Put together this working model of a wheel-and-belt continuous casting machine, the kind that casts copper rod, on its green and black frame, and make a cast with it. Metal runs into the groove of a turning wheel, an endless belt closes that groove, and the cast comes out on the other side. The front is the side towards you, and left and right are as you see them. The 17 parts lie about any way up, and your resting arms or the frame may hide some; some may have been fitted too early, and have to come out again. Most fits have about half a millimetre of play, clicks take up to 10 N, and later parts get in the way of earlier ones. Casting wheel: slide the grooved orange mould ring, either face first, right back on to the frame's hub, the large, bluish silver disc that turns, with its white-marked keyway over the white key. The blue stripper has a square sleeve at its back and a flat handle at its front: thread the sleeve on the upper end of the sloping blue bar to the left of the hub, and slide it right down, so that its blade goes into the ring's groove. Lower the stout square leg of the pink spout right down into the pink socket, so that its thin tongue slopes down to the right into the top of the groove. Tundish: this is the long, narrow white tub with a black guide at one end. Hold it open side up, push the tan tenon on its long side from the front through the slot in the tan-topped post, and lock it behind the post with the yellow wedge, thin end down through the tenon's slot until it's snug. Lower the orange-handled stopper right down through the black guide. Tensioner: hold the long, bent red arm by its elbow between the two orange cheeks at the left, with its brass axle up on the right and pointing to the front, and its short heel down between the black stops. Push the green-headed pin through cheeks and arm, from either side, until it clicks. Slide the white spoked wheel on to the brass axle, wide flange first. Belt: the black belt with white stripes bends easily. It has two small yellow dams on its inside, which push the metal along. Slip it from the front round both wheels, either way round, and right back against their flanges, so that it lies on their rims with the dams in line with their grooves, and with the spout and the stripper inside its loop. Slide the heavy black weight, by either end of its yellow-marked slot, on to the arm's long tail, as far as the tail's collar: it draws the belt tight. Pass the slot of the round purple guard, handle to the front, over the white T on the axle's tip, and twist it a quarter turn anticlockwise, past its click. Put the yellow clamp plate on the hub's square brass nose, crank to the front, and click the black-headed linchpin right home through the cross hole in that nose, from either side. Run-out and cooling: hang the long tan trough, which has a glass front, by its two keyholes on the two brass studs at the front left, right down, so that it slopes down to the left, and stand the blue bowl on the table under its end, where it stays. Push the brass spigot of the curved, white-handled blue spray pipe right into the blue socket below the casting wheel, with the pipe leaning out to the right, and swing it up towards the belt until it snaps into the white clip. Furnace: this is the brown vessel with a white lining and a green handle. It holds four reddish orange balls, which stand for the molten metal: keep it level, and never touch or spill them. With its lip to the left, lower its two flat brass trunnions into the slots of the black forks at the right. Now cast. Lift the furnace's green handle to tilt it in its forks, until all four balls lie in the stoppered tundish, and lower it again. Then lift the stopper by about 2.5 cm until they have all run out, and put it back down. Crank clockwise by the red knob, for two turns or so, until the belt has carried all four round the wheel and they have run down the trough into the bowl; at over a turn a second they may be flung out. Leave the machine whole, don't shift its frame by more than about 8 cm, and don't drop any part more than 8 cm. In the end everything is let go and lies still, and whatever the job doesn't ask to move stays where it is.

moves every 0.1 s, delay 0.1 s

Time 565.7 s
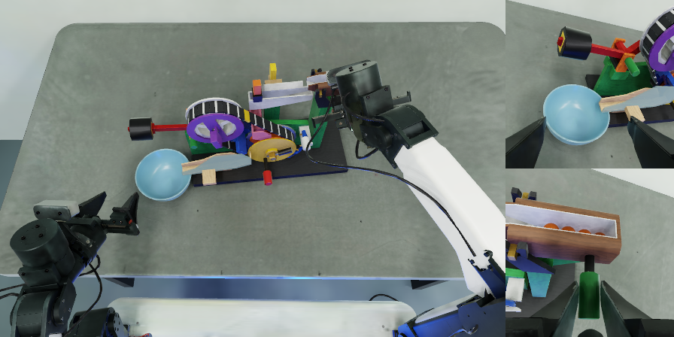C565 R546652359514568572595470510017 L434664316526544586595470487069

R504496498500501484490
R503496498499501485490
R503497498499501485490
R503498498499501487490
R503499498500501489490
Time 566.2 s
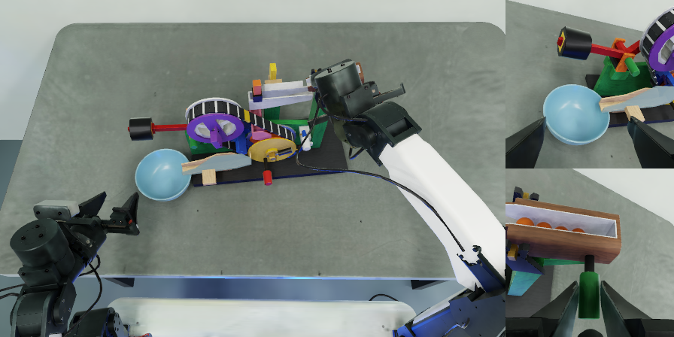C565 R545649359526562574587452510017 L434664316526544586595470487069

R503499498500501490490
R504499498499501490490
R504499498499501491490
R503500498499502491490
R503499498499502491490
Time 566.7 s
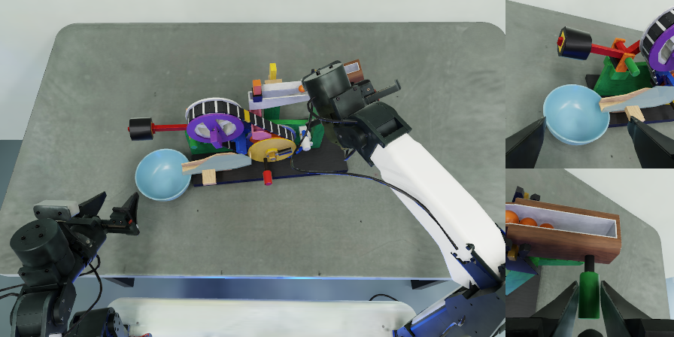C565 R545647359532559574582444509017 L434664316526544586595470487069

R504499498499502491490
R504500498499501492490
R504499498500501491490
R504499498500501491490
R503499498500502491490
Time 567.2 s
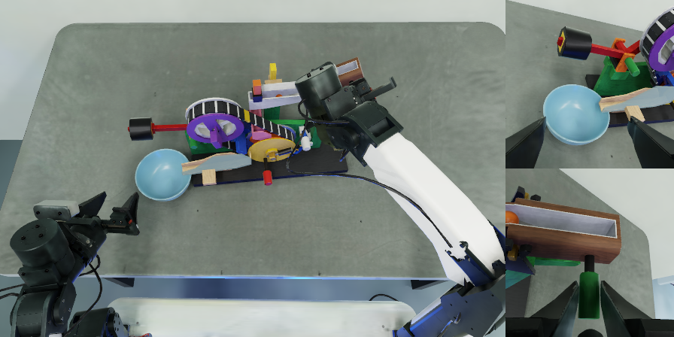C565 R545646359537555575577437509017 L434664316526544586595470487069

R503499498499502491490
R504499498499502492490
R504500498499501493490
R504501498499501494490
R504501498499502495490
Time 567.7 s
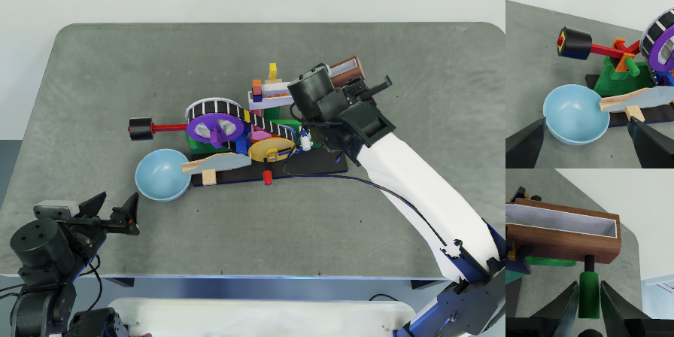C565 R544645359540553575573432508017 L434664316526544586595470487069

R504501498499502496490
R505501498499502496490
R505502498499502497490
R505502498499502497490
R505502498499502497490
R505502498499502497490
R505502498499502497490
R504502498499502497490
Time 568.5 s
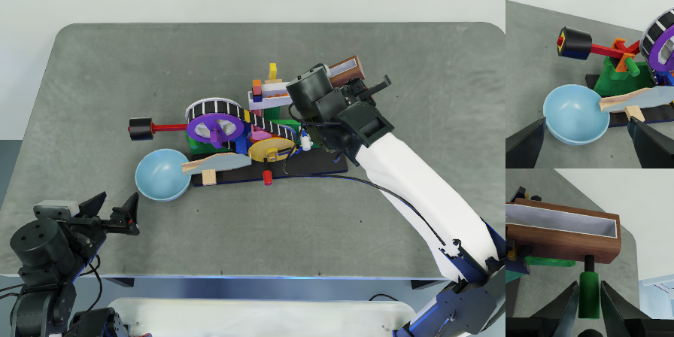C565 R544645359541552575573432508017 L434664316526544586595470487069

R504501498499501497490
R504501499
R504501499
R504501499
R504501499499501497490
R504502499499501497490
R504501499
R505501499
R504501499
R504501499
R505501499499501497490
R504501499
R504501499
R504501499
R504501499
R504501499
R504501499
R504501499
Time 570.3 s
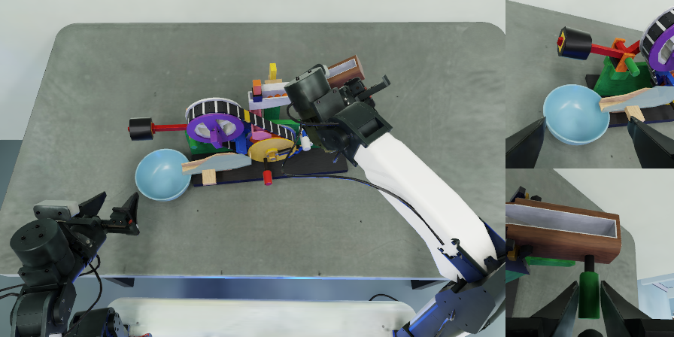C565 R544645359541552575572431507017 L434664316526544586595470487069

R505503499499501501490
R505504499499501504490
R506507500498500510490
R506510500497500514490
R506511500497500516490
R505512499497501516490
R504512499497500516490
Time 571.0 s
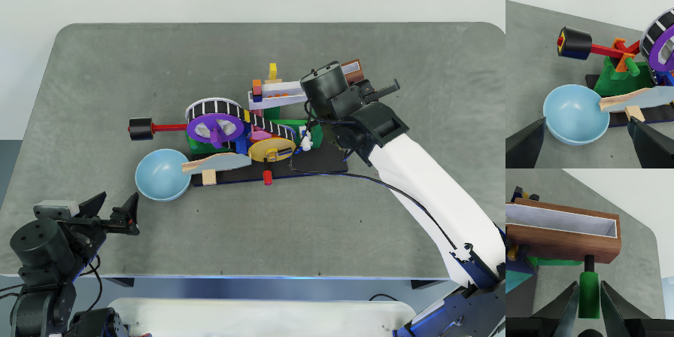C565 R546648359530560574585448509017 L434664316526544586595470487069

R503512499497500516490
R502509499497500510490
R501509499497500510490
R501511499497500512490
R501510499497500511490
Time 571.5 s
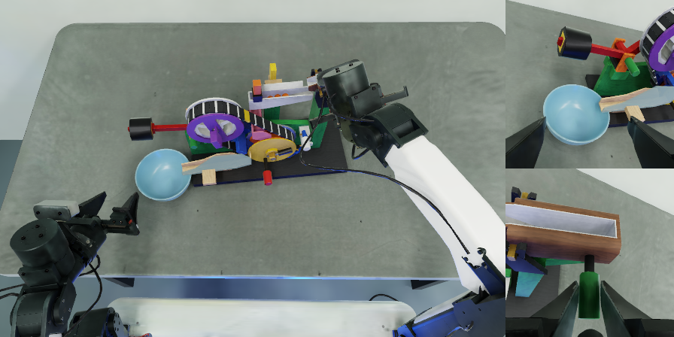C565 R546651360517566573593465510017 L434664316526544586595470487069

R501508499497500509490
R500509499498500509490
R500508499498500508490
R500507499498500506490
R501505499498500503490
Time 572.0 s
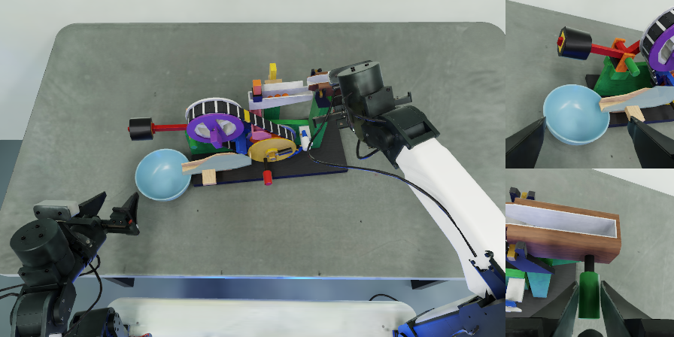C565 R546653359509569572597477510017 L434664316526544586595470487069

R501505498
R501505498
R501504498
R501504499
R501504499
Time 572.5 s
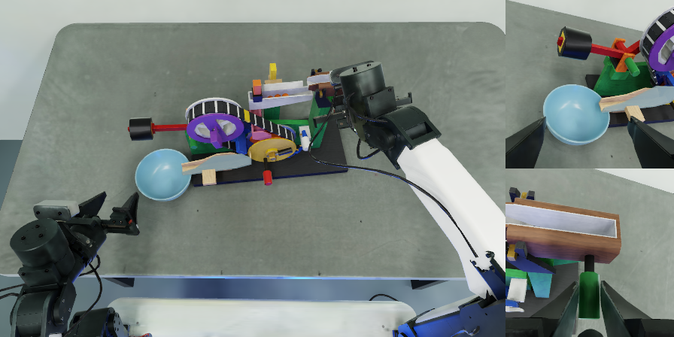C565 R546653359509569572597477510017 L434664316526544586595470487069

R501504499
R501504499
R501504499
R501503499
R500503499
R500503499
R501503499
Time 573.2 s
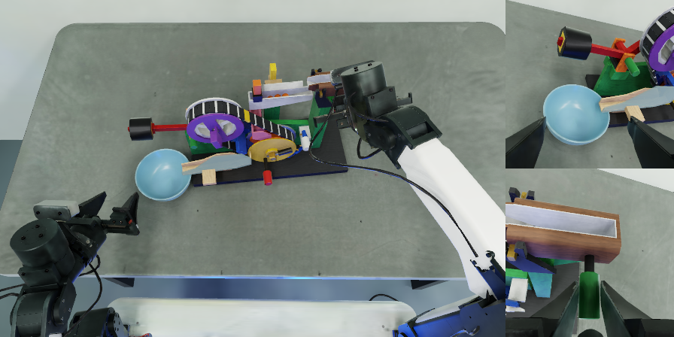C565 R546653360508569572597479510017 L434664316526544586595470487069

R501503499
R500503499
R500503499
R501503498
R501503499
R501502499
R501502499
R500503499
R501503499
R501502499
R501502499
R501503499
R500501499
R500499500
R500500500500500500514
R500500500500500500514
R500500500500500500511
R494494502503498502500
R493493503503498503500
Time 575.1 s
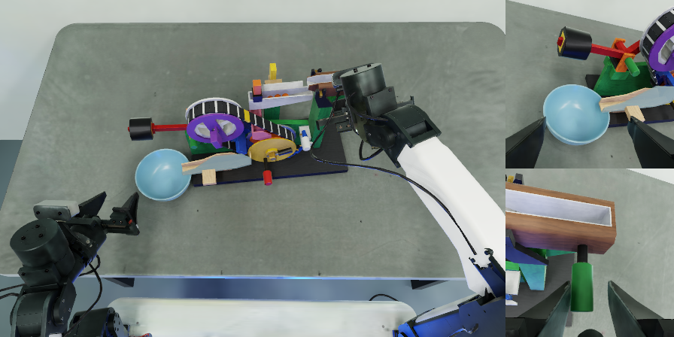C565 R548656358511571569597476509029 L434664316526544586595470487069

R492493503503498503500
R492493503503498503500
R492493503503498503500
R492493503503498503500
R492487497503498503500
R491480491503498503500
R480476487503498504507
R469476487503498505507
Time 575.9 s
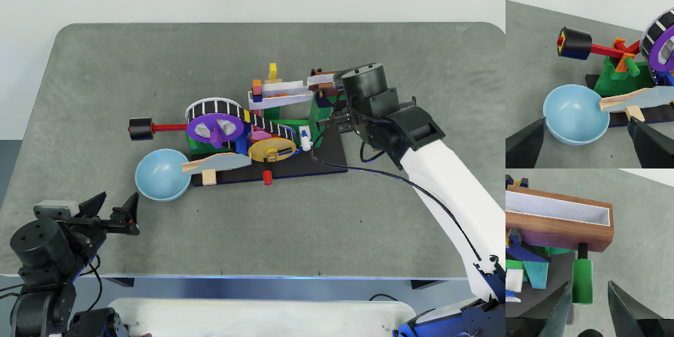C565 R546651356510570571597477509032 L434664316526544586595470487069

R460482492502498507500
R458487498502499508500
R457490501502500508500
R470492500502500506500
R470492501502499506500
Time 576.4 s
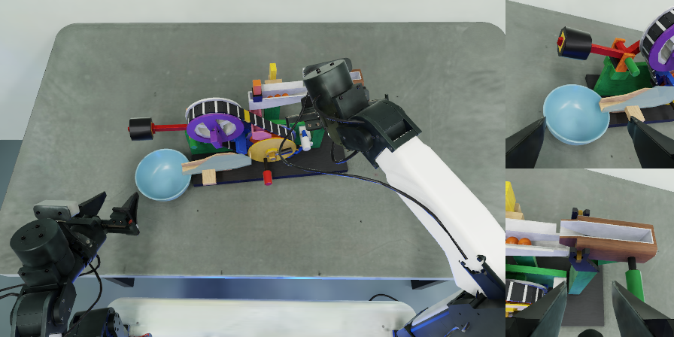C565 R530646354504569572598484510035 L434664316526544586595470487069

R465491502502499507500
R455491502503498508500
R468494501502499506500
R468493502502499506500
R465492503502500507500
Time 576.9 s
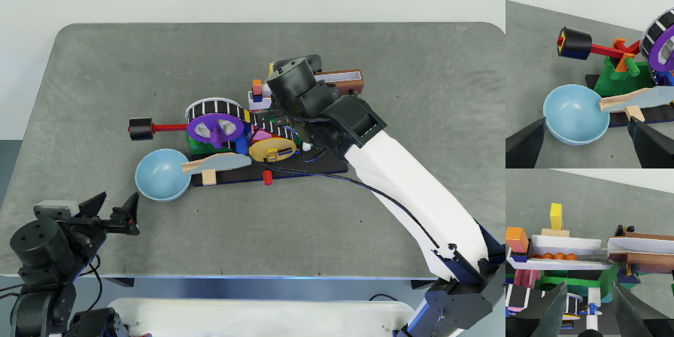C565 R516643356500567574599490509035 L434664316526544586595470487069

R460493501502499507500
R471496500501499505500
R476496501501499505500
R478497503501499505500
R477498503501498504500
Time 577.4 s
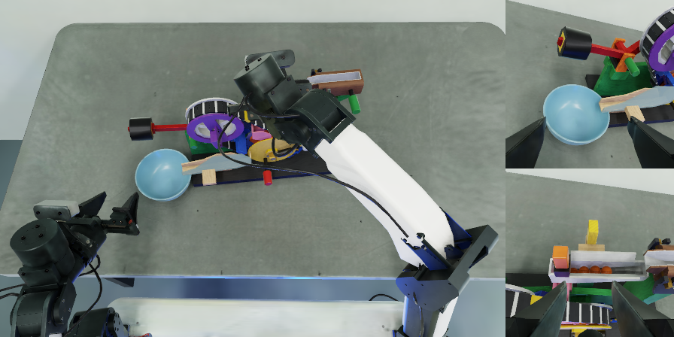C565 R504642357496566575599496509035 L434664316526544586595470487069

R480499502501498504500
R483498501501499504500
R488498500501499503500
R491500502
R493502504
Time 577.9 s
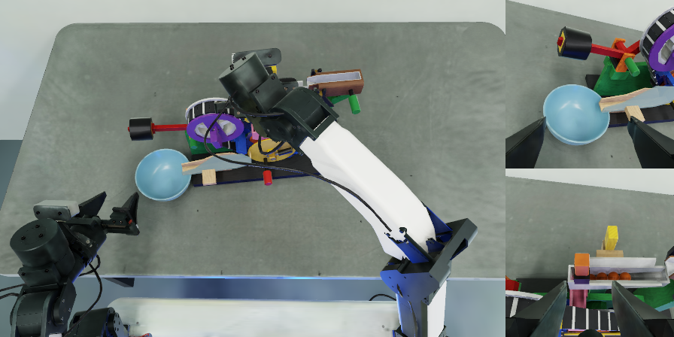C565 R500642359495565575600497509035 L434664316526544586595470487069

R492503506
R493502507501498502500
R492501505501498503500
R492499503501498503500
R492499501500498503500
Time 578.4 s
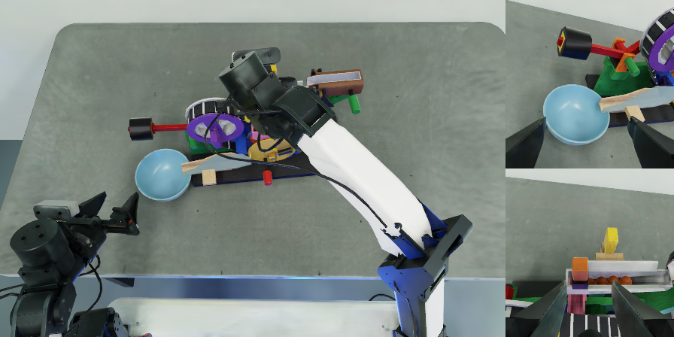C565 R500644361496565576600497508035 L434664316526544586595470487069

R492499500500497502500
R492499499500497502500
R492499499500497502500
R492499499500497502500
R492498499500497502500
R492498499500498503500
R492499499500498503500
R492499499500497502500
R492499499500497502500
R492499499500497502500
R492499499500498503500
R492499499500498503500
R494499499
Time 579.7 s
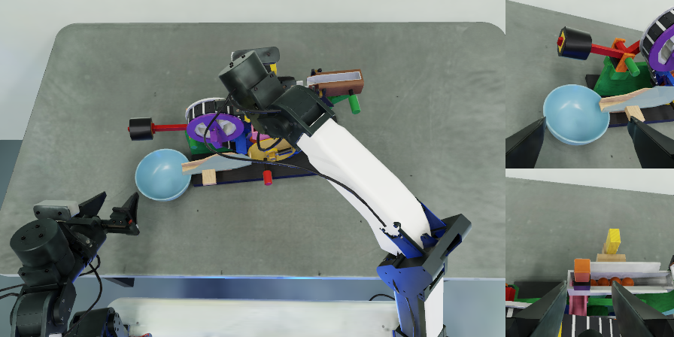C565 R500644361495565576600497509035 L434664316526544586595470487069

R494499499
R494498499
R494497499
R494498499
R494498499
R494497499
R494498499
R494497499
R494498499
R494498499
R494498499
R494498499
R494502504
R493507509501500502500
R495507508
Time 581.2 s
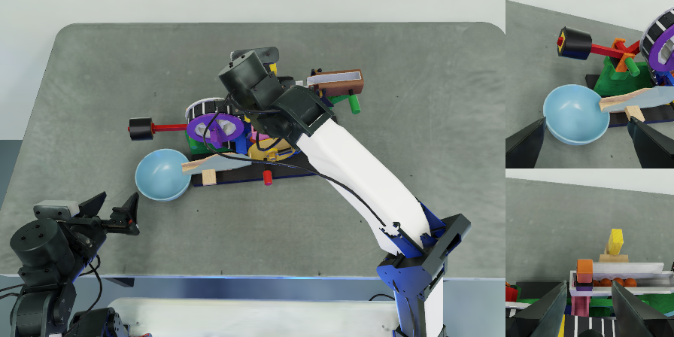C565 R499645362494565576600499509035 L434664316526544586595470487069

R497507508
R497505509
R497506510
R497505508
R496502505
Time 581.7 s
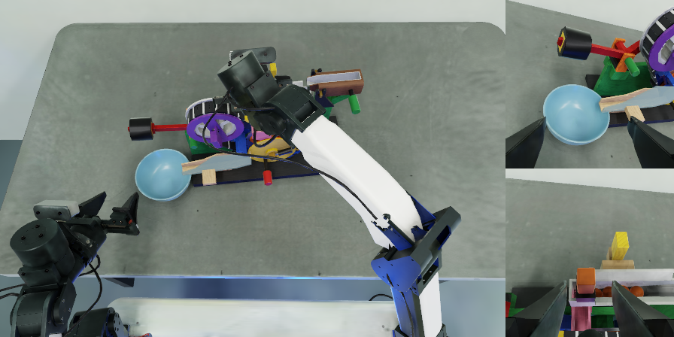C565 R498648366495565576600499508035 L434664316526544586595470487069

R496503505
R496505506
R497504507
R497502505
R497501503500499501465
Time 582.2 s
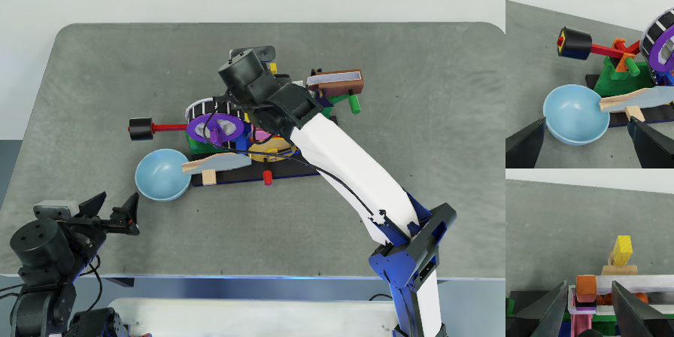C565 R498650368495565576600499508035 L434664316526544586595470487069

R497500501500499501465
R497499501501499501478
R499500501501500500485
R499499501501500500485
R499499501501500500485
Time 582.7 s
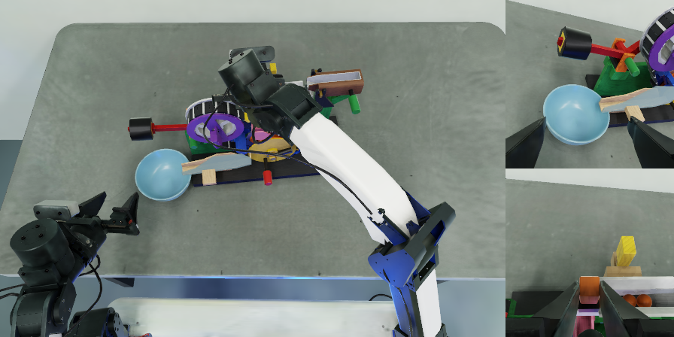C565 R498651368494565576600500508016 L434664316526544586595470487069

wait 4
R499495501
R499490501
R500486500
R500484500
R500485501
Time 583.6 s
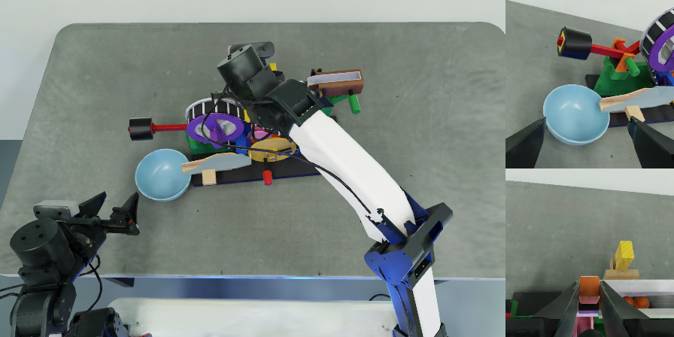C565 R497647368494565576600499508016 L434664316526544586595470487069

R500487501
R500491501
R500495501
R500497501
hold
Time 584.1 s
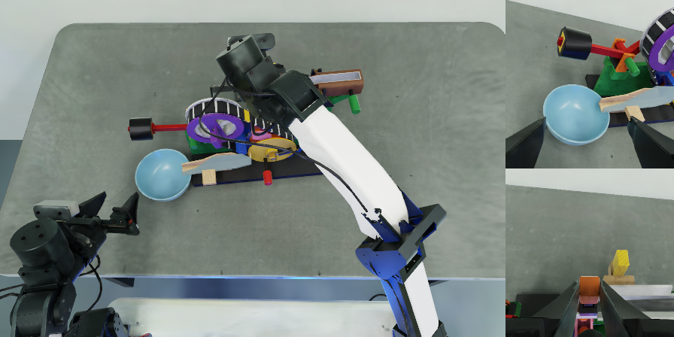C565 R497644368494565576600499508016 L434664316526544586595470487069

hold
hold
hold
hold
hold
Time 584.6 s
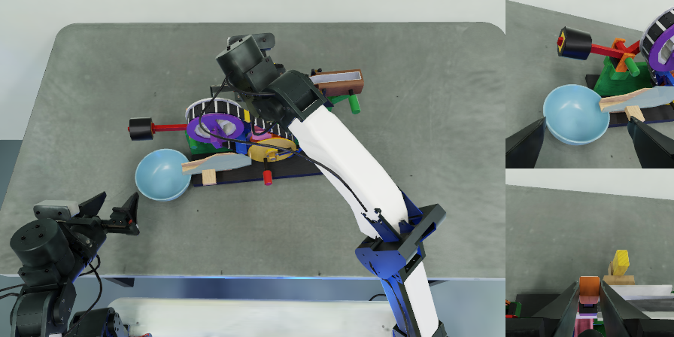C565 R497644368494565576600499509016 L434664316526544586595470487069

hold
hold
hold
hold
hold
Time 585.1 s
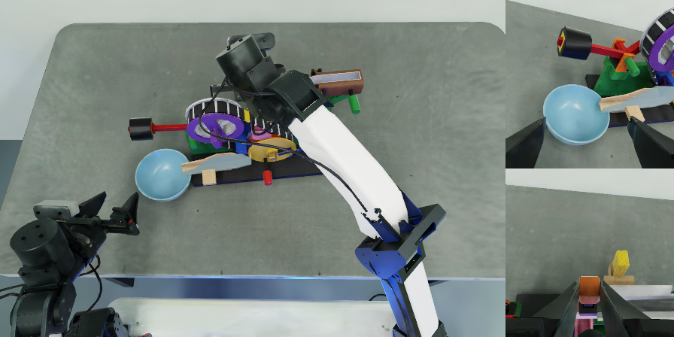C565 R497644368494565576600499509016 L434664316526544586595470487069

hold
R500502501
R500506501
R500506501
R500506501
R500507501
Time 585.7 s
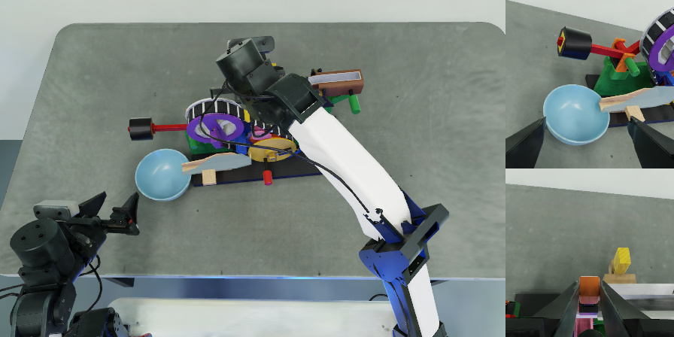C565 R497646368494565576600499508016 L434664316526544586595470487069

R500506501
R500506501
R500507501
R500506501
R500507501
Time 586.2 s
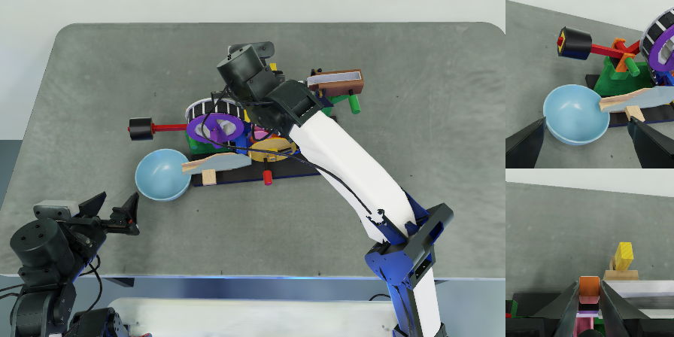C565 R497649368494564576600499508016 L434664316526544586595470487069

R500507501
R499507501
R500504501
hold
hold
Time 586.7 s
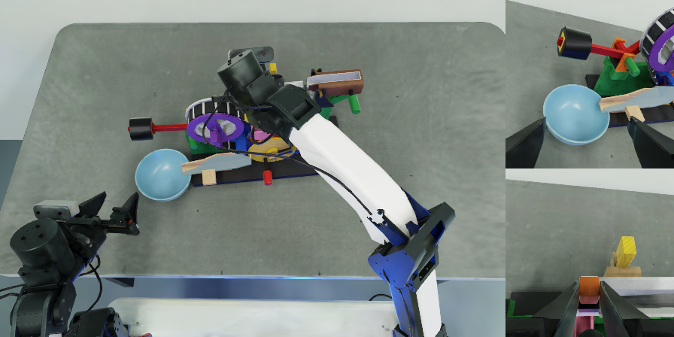C565 R497651368495564576600499508016 L434664316526544586595470487069

hold
R500501500499500501521
R499501500499500501521
R500501500499499500516
R500505497
R500506496497499499500
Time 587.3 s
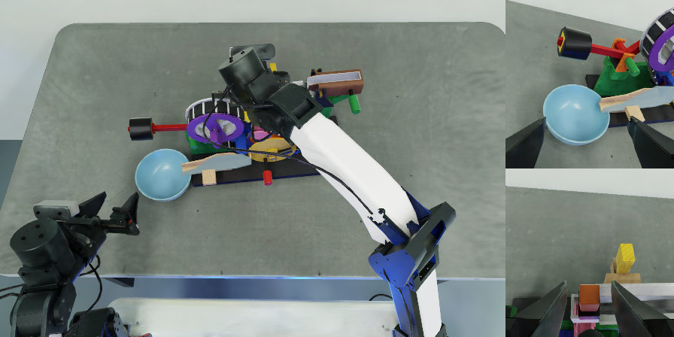C565 R497649369494562578600500508035 L434664316526544586595470487069

R500506495497499499500
R500506495497499498500
R500506495497499498500
R500506495497499498500
R500500488497499498500
R501495482497499498500
R500488470498496499500
R499483462500494500500
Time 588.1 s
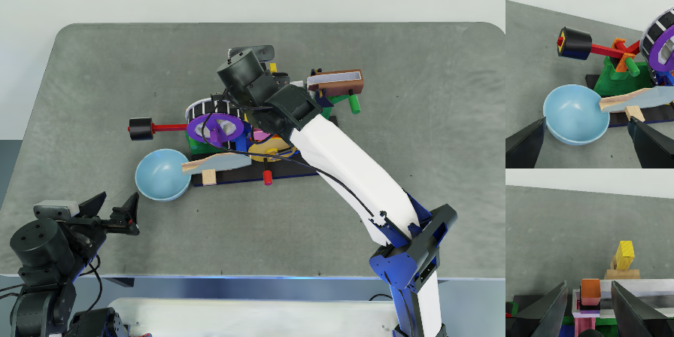C565 R497647365493563578600500509035 L434664316526544586595470487069

R496488458503491500500
R493496458506489499500
R493501462506488499500
R492511469507493499500
R491522473507497498500
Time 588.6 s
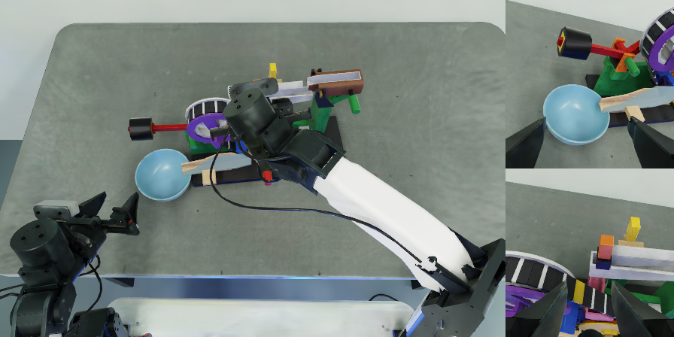C565 R495644348482554582598500522035 L434664316526544586595470487069

R489531474506499497500
R494520483503499497500
R498518483504501498500
R500523479505502498500
R498532473506502498500
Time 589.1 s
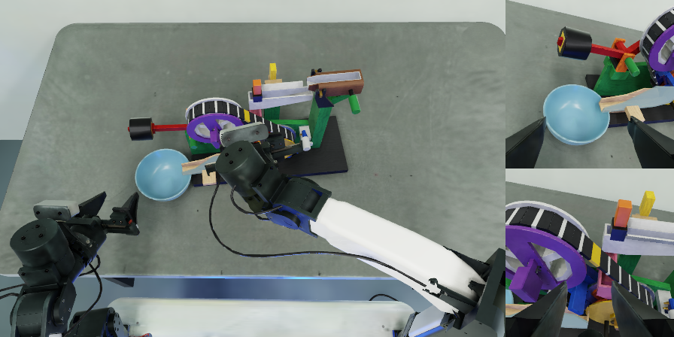C565 R493656339485547587598493521035 L434664316526544586595470487069

R499521482504501499500
R503518483504501500500
R506521479505502500500
R507529473505502499500
R504520481504501499500
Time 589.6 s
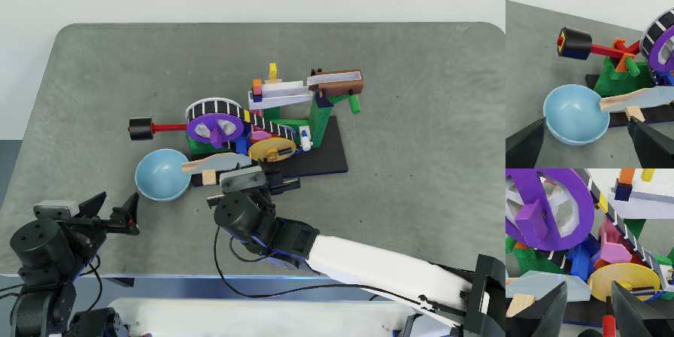C565 R494668330488539591598490517035 L434664316526544586595470487069

R505521488504501501500
R505529491505501503500
R506538490505501502500
R502524493503500502500
R506521495504500503500
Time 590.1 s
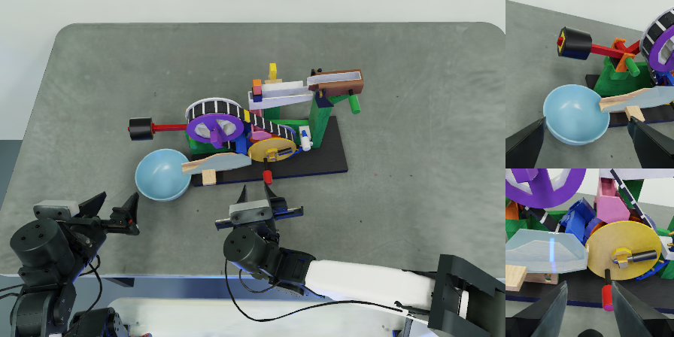C565 R497680326490531594599493513035 L434664316526544586595470487069

R510526496505500504500
R512533495504500502500
R508520497503500502500
R508514499503500502500
R510513500502500501500
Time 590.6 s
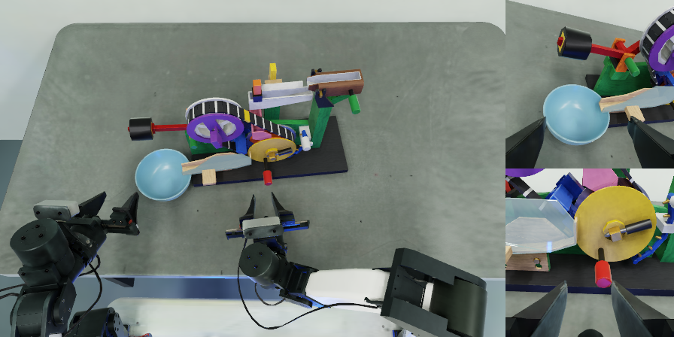C565 R501689325490523597599499511035 L434664316526544586595470487069

R510514501501500500500
R508511501501499500500
R506510500501499500500
R502508502
R499506504499498498500
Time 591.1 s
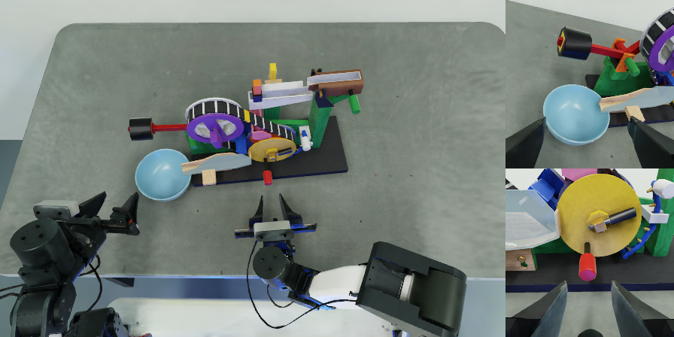C565 R505693326491519598600502509035 L434664316526544586595470487069

R498506505498497497500
R496507505498497497500
R496507503498497497500
R497506501498497497500
R497505499498497497500
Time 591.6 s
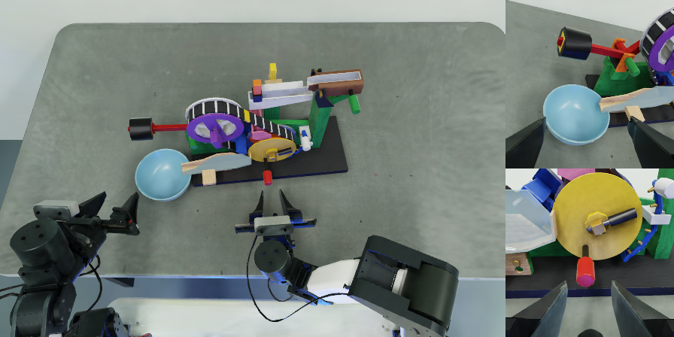C565 R505694329491519598600502508035 L434664316526544586595470487069

R497505498498497497500
R497506497498497497500
R498506497498497497500
R498506497498498497500
R497506497498498497500
R498506498498498497500
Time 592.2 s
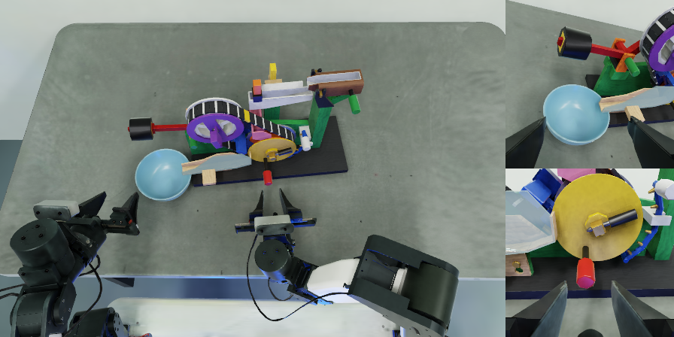C565 R505693329491518598600502509035 L434664316526544586595470487069

R498506497498497497500
R498506497498498497500
R498506497498498497500
R498506497498498497500
R499506497497498497500
R499506497498498497500
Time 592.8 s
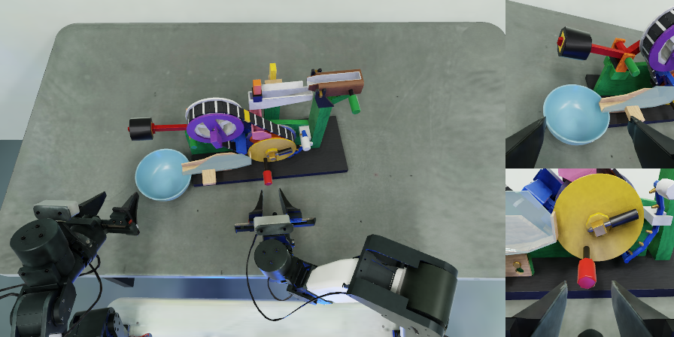C565 R505694329491519598600502509035 L434664316526544586595470487069

R499506497498498497500
R498505497498498498500
R498505497498498497500
R499505497498497497500
R499505497498498497500
R498505497498498497500
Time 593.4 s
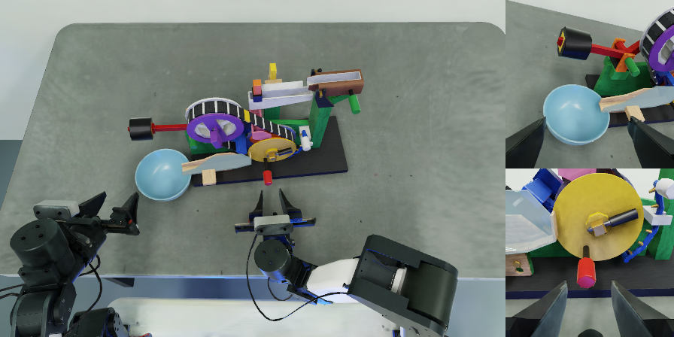C565 R505694329491519598600502509035 L434664316526544586595470487069

R498505498498498497500
R498506497498498497500
R498506497498498497500
R498506497498498497500
R499506497498498497500
R499506497498498497500
R499505498498498498500
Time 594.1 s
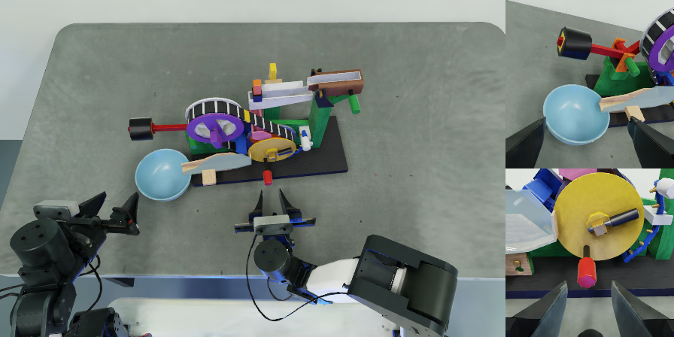C565 R505694329491519598600502509035 L434664316526544586595470487069

R499505498498498498500
R497507503498497497500
R497509507497497497500
R496509508497497497500
R496507506498497497500
R497508505498497497500
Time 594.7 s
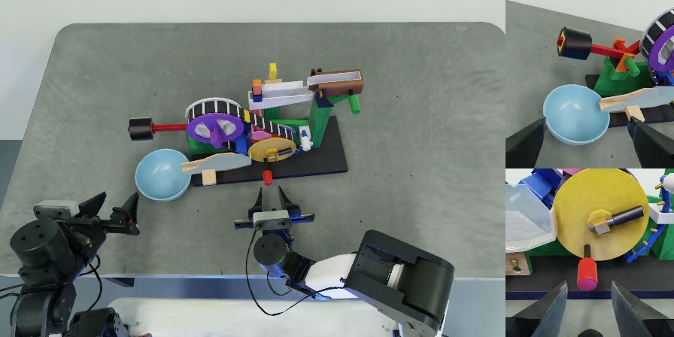C565 R504696332490520597600501510035 L434664316526544586595470487069

R497507505498497497500
R497506505498497498500
R496507505498497498500
R497506504498498498500
R497505501498498498500
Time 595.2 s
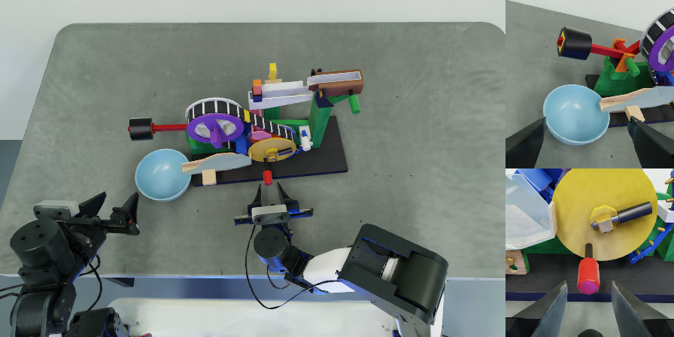C565 R504697335490521597599500511035 L434664316526544586595470487069

R498504499498498498500
R499505498498498498500
R499504498499498498500
R499504499
R499504499
